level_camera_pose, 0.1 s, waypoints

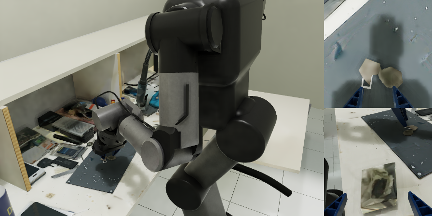R 34 639 961, -60 46 -65, -74 0 67, 73. L -195 668 826, -23 89 40, 84 -2 54, 33. Camera 702, 1 48 88, 100 -2 0
R508660490440546435426500567073 L451667456477589540584498554033

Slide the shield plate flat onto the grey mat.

R508660490440546434426500567075 L449667458473590534576497565034
